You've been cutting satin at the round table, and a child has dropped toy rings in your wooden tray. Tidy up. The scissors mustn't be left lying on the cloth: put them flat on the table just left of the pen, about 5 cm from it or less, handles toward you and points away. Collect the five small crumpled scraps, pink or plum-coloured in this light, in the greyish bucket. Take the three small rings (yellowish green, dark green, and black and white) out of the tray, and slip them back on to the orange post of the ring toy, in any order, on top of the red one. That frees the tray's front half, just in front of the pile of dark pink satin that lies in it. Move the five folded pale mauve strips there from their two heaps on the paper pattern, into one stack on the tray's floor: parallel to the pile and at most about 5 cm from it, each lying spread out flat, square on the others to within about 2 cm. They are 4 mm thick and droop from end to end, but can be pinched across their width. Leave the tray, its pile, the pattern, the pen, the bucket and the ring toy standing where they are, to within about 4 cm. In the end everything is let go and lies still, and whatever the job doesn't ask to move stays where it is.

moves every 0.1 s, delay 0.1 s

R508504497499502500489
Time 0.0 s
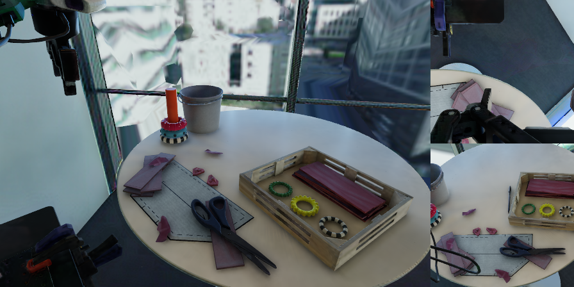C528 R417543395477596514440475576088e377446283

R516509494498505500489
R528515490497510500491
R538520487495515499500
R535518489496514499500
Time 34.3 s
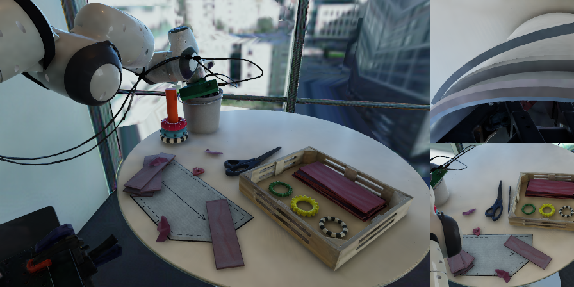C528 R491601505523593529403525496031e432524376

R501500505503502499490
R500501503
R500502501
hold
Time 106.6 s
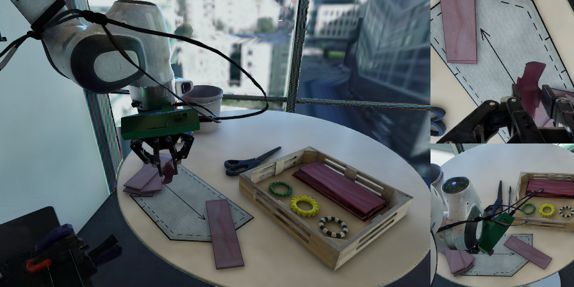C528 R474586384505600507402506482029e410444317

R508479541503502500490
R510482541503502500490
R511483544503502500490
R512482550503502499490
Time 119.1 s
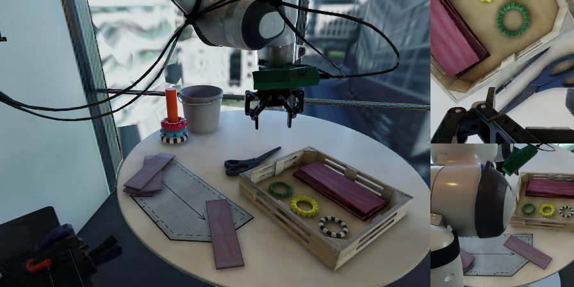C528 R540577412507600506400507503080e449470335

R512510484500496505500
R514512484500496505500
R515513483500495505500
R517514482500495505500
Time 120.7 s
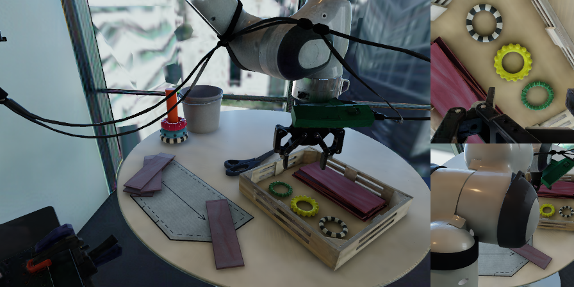C528 R553588382502600498400502504080e456474328

R514505507503495502500
R514504508503496502500
R513503511503496502500e509516508
R512503514503496502500e508516509
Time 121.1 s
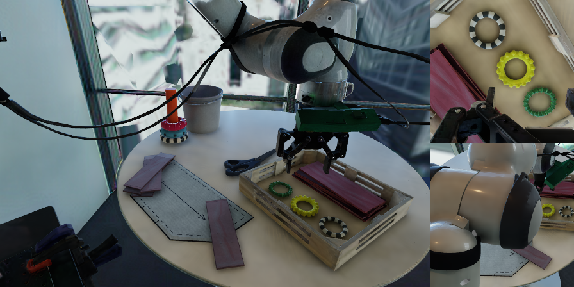C528 R554589379501600498400501504080e457474328

R510502517503495502500
R509502519503495502500
R509502520503495502500
R509502519503496502500
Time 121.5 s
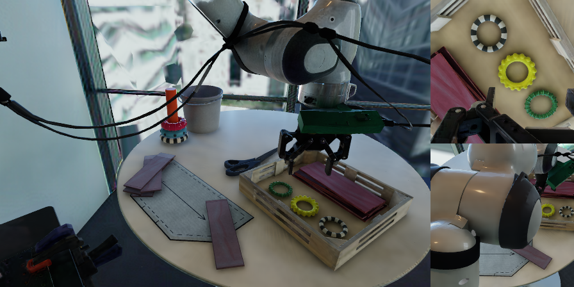C528 R554590379500600498400500503080e457475328

R511500517502496501500
R514496513502498499500
R516490510
R515486506502500497500
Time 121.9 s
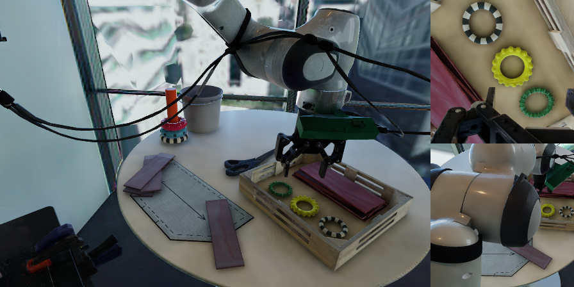C528 R554593382498600499400498500080e459478330

R511486503
R506490500
R501496499
R498499498
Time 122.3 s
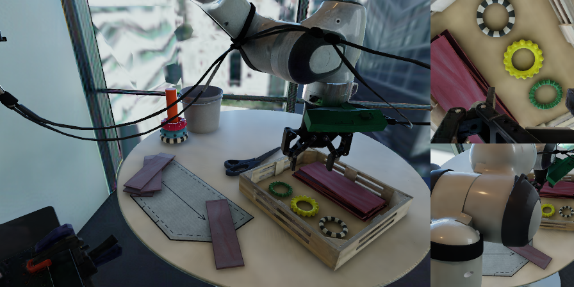C528 R558590384500600500400500500080e459479330

R496501498
R496501498
R496501498
R496501498
R497500498
R497500499
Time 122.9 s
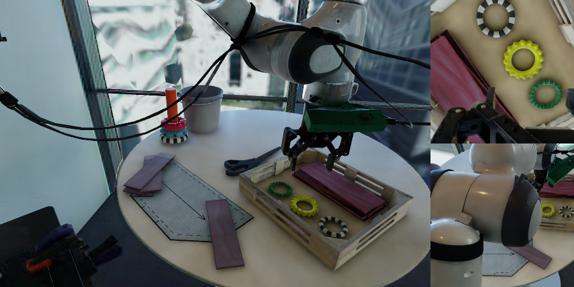C528 R557590383499600500400499500080e459479330

R498498499
R499498500
R499497500
R500498501
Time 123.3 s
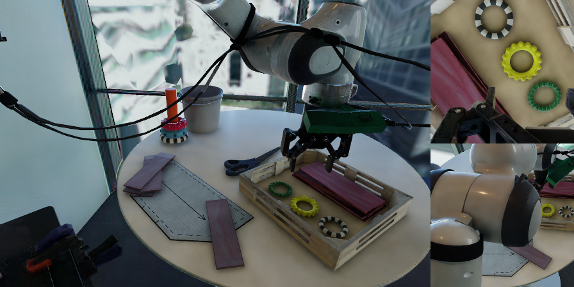C528 R557590383499600500400499500080e459478330

hold
hold
hold
hold
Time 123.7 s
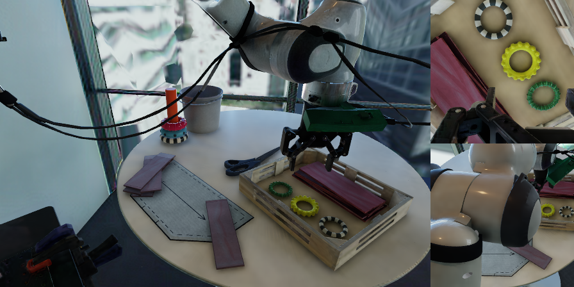C528 R556590383499600500400499500080e459478330

R501501502
R501507497
R501514493
R501528490
R502540490
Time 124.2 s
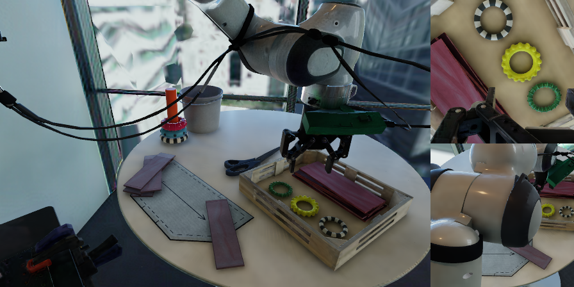C528 R556592381500600500400500501080e459479330

R503539494
R504540497
R505537499
R506533500
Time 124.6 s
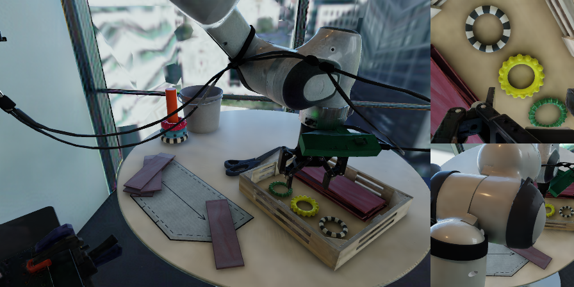C528 R555602380499600501400499502080e461482329

R506529500
R507525500
R508518500
R508515500
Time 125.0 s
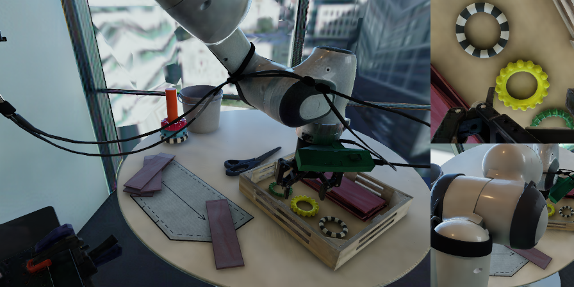C528 R555609380499600501400499502080e463485330

R509514500
R509514500
R509515500
R510516500
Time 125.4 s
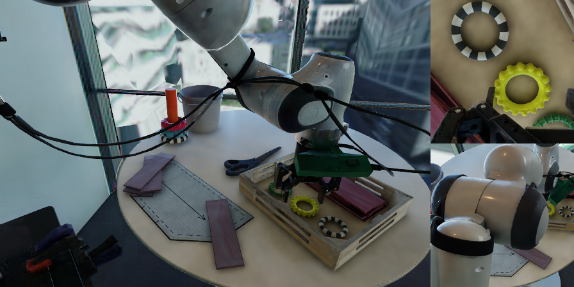C528 R554611380499600502400499502080e464486330

R510516500
R510513500
R511510500498498499500
R510509500498498499500
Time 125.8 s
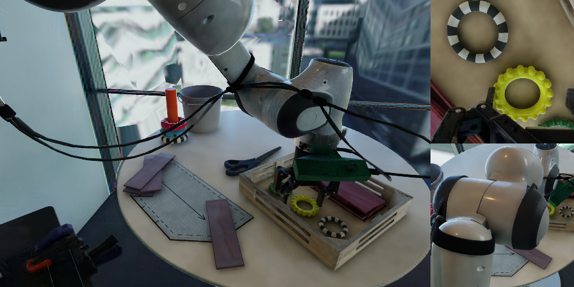C528 R554613380499600502400499502080e464487331

R510509500498498499500
R510509500498498499500
R510508500498498499500
R510508499498498499460
R509504500498498499460
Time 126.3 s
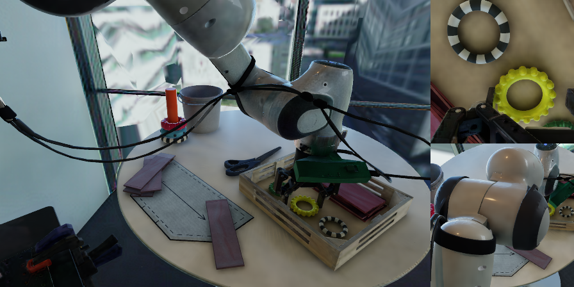C528 R555615379499600501400499501076e465488331

R507500500499499499460
R501502500499499500460
R498502499499500501460
R497502499499500501460
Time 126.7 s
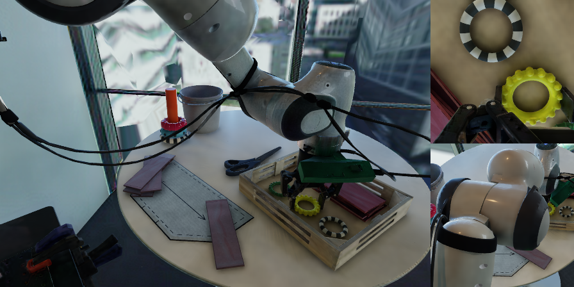C528 R558615380501600501400501500065e465490331

R497502499499500501460
R497502499
R497502499
R497502498
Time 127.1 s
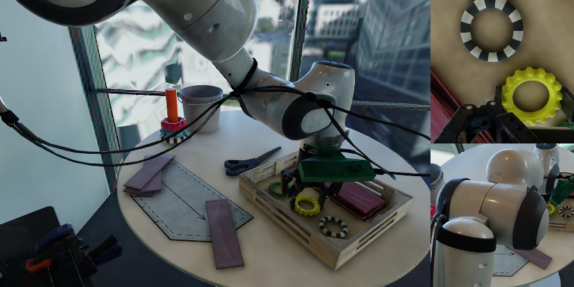C528 R558615380500600500400500500065e465489332

R497502498
R497502498
R497502498
R497502498
R497502498
R497502498
R497502498
R497502498
R497502498
R497493498
R497483498
R494465502
R490446505
R479432514
R468423522500502501490
R468440517500503502490
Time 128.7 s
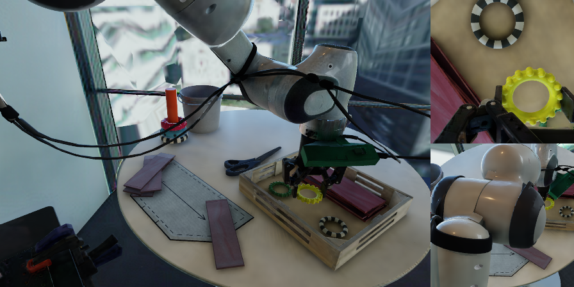C528 R558602384502600500400502498065e462485332

R456448522500504502490
R448454526500505503490
R445460528501505503490
R445462528501505502490
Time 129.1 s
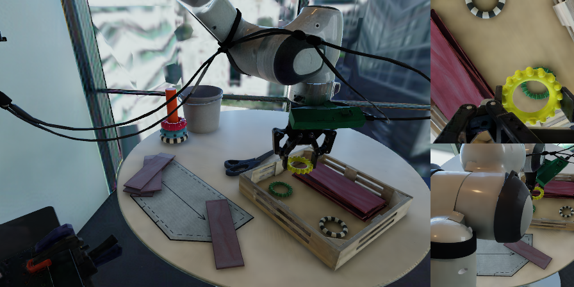C528 R550590394501600499400501498065e456477334

R447465525501505502490
R457473513500505502490
R458475512500505502490
R457476514500505502490
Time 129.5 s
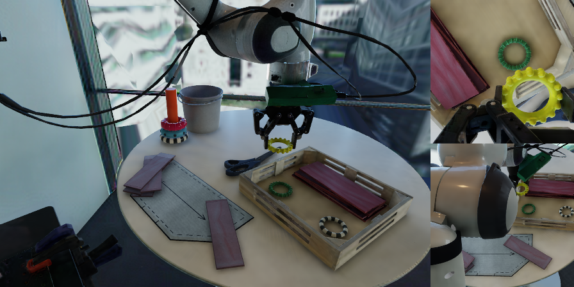C528 R540583403501600500400501499065e450472336

R453475519500505502490
R459478514500504502490
R458478516500504502490
R457478516500504502490
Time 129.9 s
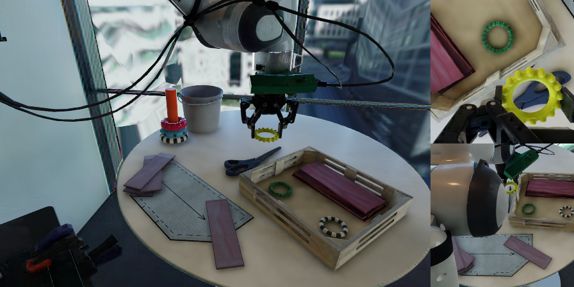C528 R532579410501600500400501500065e447469338

R454478519500505502490
R460481513500505501490
R459481514500504501490
R458481515499504501490
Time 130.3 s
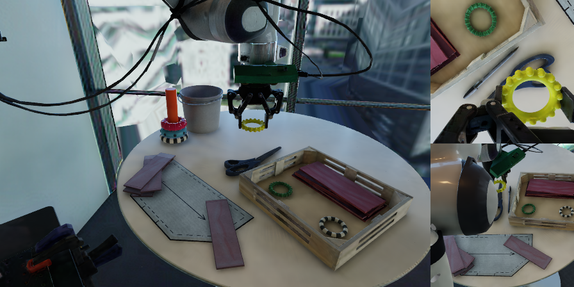C528 R524576418501600501400501501065e443467339

R454480519499504501490
R462482512499504501490
R461482513499504501490
R461483513499504501490
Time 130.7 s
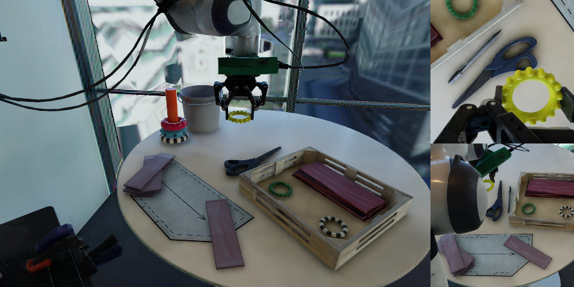C528 R516574426500600501400500502065e440466341

R457482517499505501490
R464484511499504500490
R463483514499504500490
R462483515499504500490
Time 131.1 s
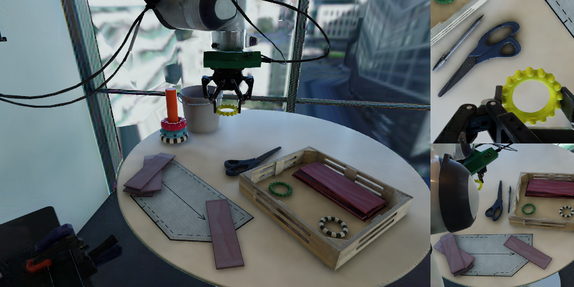C528 R507572434500600501400500503065e437465343

R459483519498504500490
R467484512498504500490
R466484515498504500490
R466483517499504500490
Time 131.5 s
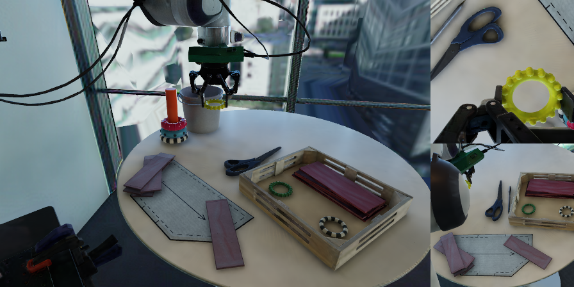C528 R498570441500600501400500503065e434465346

R463483522499504500490
R470484516499504500490
R469485518499504500490
R469487520499504501490
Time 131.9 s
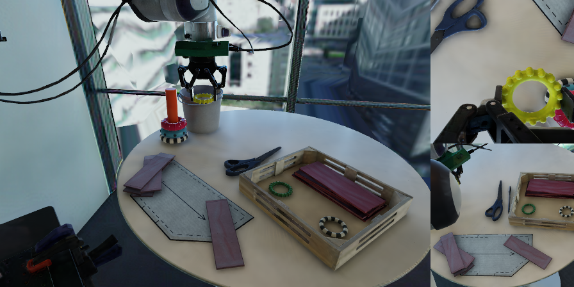C528 R489568448500600501400500504065e432465348

R466487524499504501490
R463488529499504501490
R462489531499504500490
R466491528499504500490
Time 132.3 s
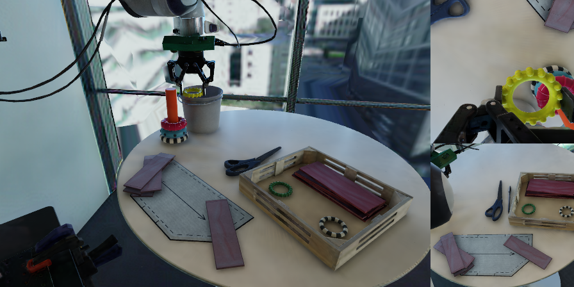C528 R480565457500600501400500505065e429466351

R467491528499504500490
R469491526499504501490
R475491521499504501490
R478491518499504501490
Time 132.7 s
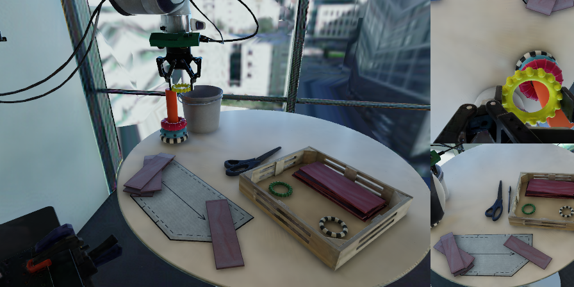C528 R470565465500600501400500506065e427469355

R481492515499504500490
R483492513499503500490
R487492508499503500490
R488492507499503501490
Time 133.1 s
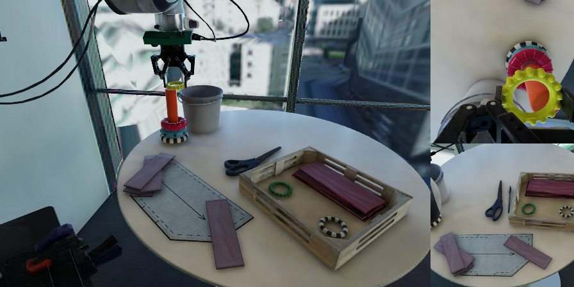C528 R466564470500600501400500506065e426471358

R489492505499503501490
R490492505499503501490
R489492505499503500490
R488492505499503500490
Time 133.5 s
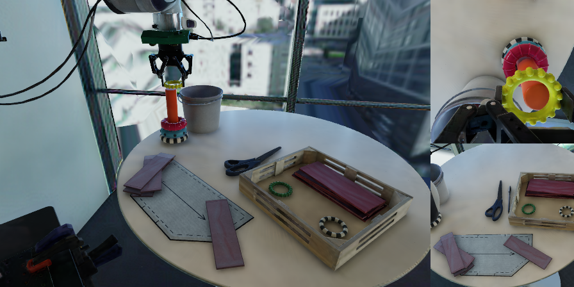C528 R464564472500600501400500506065e426473360

R488492505499503500490
R489492504499503501490
R492492501499503501490
R494492499499504501490
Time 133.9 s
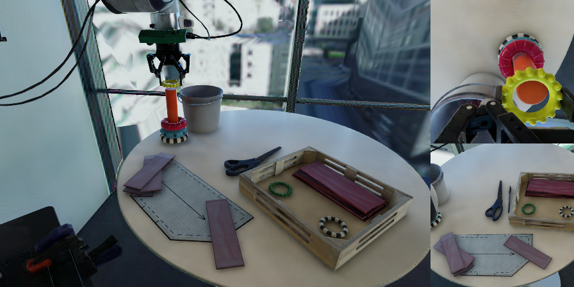C528 R462564474500600500400500506065e425474361

R495492498499504500490
R495492498499503500490
R495492497499503500490
R495493497
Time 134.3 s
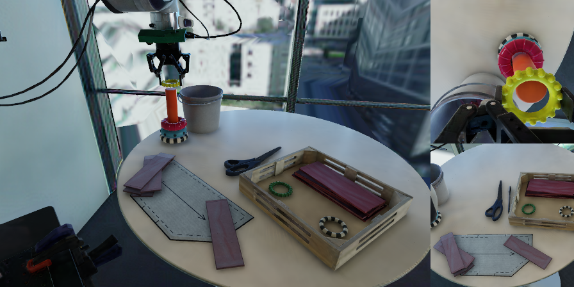C528 R462563474500600500400500507065e425474361

R497495497
R499496497
R500497496
R500497496
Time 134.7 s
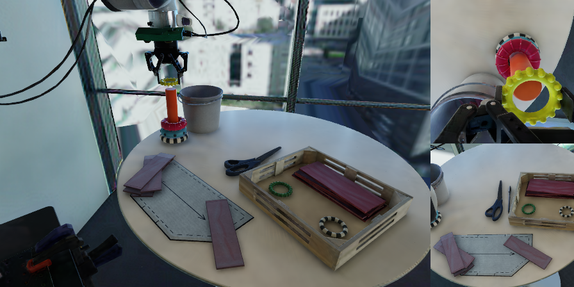C528 R461563474500600499400500509065e425474361

R500498497
R499499497
R499501498
R498502498
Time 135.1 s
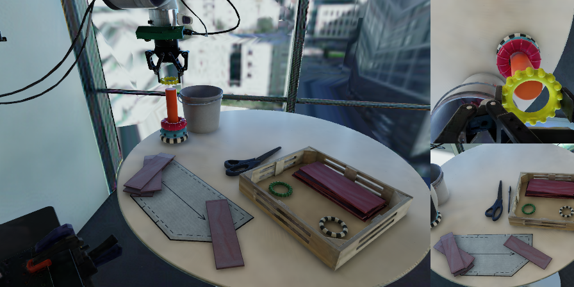C528 R461562474500600500400500509065e425474361

R499502498
R499501498
hold
hold
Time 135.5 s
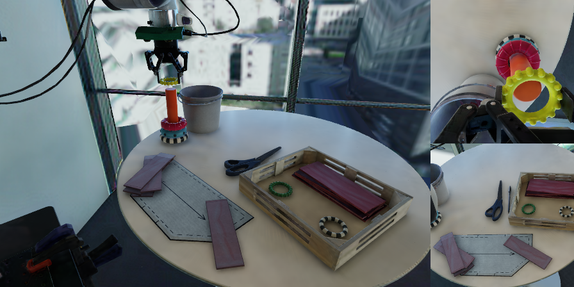C528 R461562474500600499400500509065e425474361

hold
hold
hold
hold
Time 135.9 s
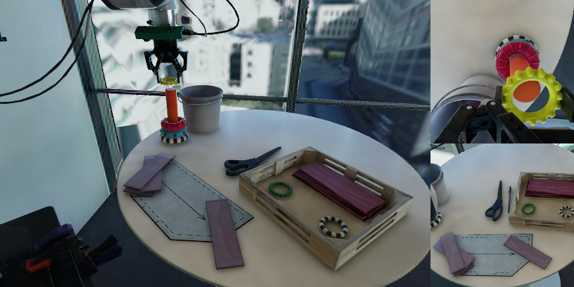C528 R461562473500600499400500509065e425473360

R501508503
R502514506
R502518506
R502521508
R502527509
R503530509
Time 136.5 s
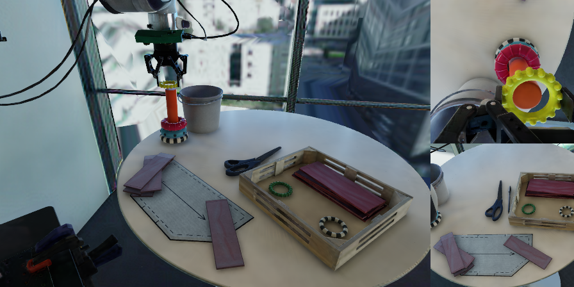C528 R460566473500600498400500509065e425474361

R503534508
R503534508
R502539504
R501543502
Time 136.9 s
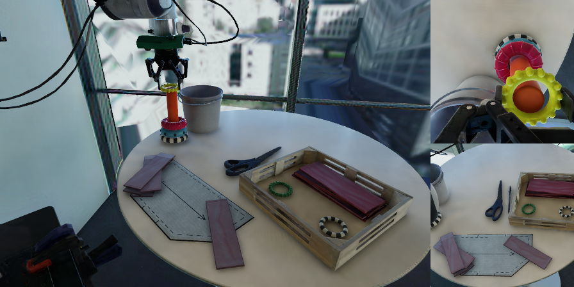C528 R461568475501600501400501508065e426475362

R501543501
R503534505
R504521507
R504514508
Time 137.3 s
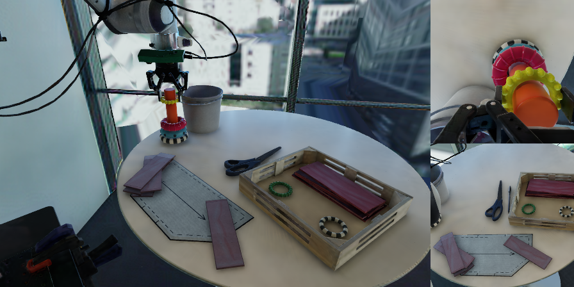C528 R460579473499600498400499508065e427478363

R504512507
R504513507
R504515507
R504513507
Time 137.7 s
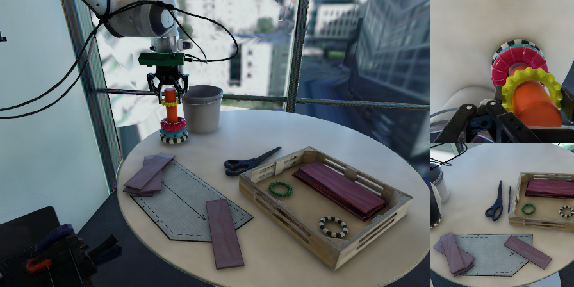C528 R460581473499600498400499508065e427479364

R504511507
R504508507
R504507507
R503505506
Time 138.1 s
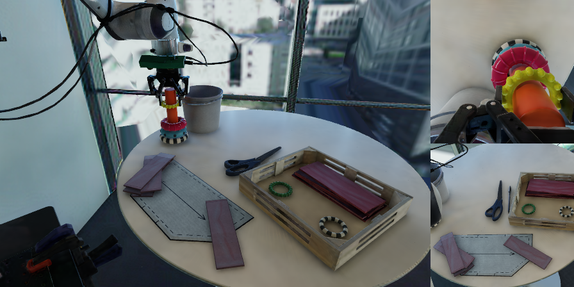C528 R460582473499600499400499508065e427479364

R502504505
R501502504
R501500504
R501498504
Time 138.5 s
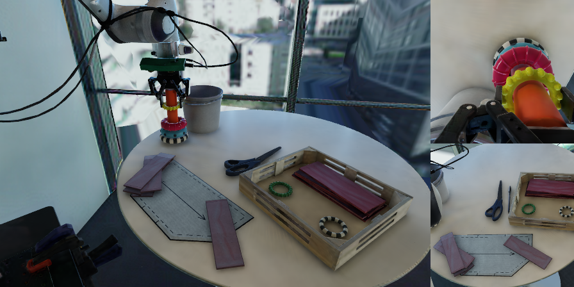C528 R461584474500600499400500509065e427480364

R501498503
R501499501
hold
hold
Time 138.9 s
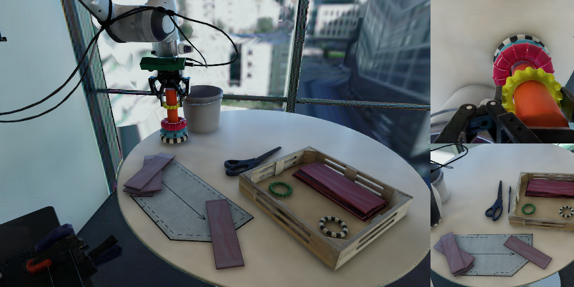C528 R461583475500600500400500509065e427480365

hold
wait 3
R500499499500500501515
R500499499500500501515
R500499499500500501515
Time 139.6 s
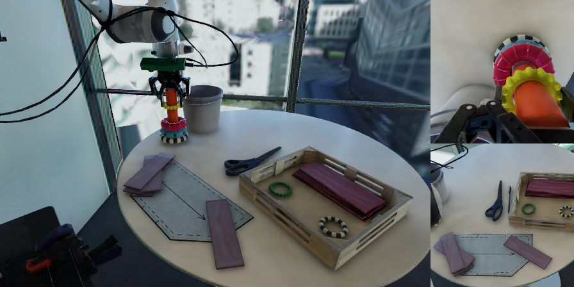C528 R461583475500600500400500509071e427481365

R500499499500500501508
hold
hold
hold
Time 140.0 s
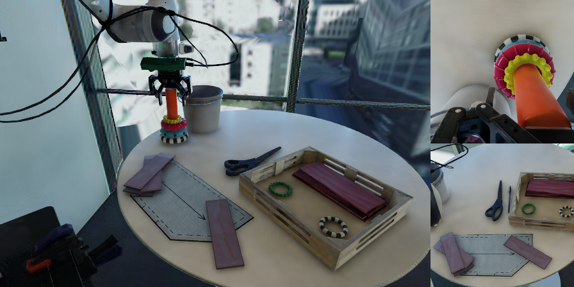C528 R461583475500600500400500509080e427481365

R498500499
R498500500
R497500500
R497500500
R497490500
R497480500
R498459500
R499442499
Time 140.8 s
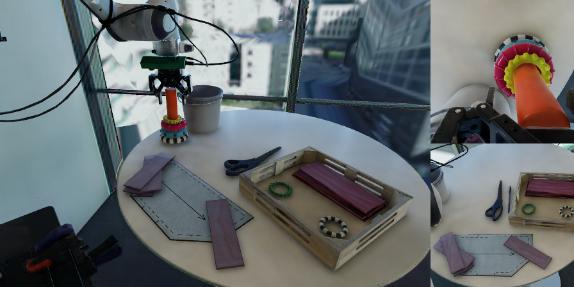C528 R461580475500600500400500510080e427479364

R502428494
R505423490500498500500
R517433477500497500500
R528445465500496500500
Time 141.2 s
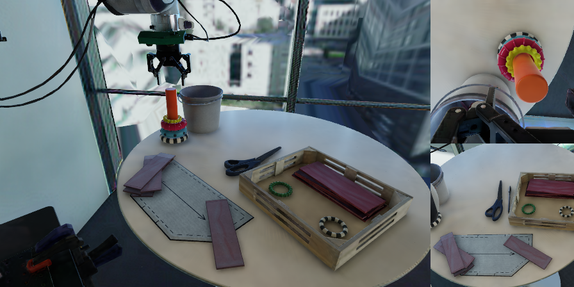C528 R463559474500600500400501510080e426474360

R534466459500496501500
R535482456500496501500
R531493455500496501500
R518499464500496501500
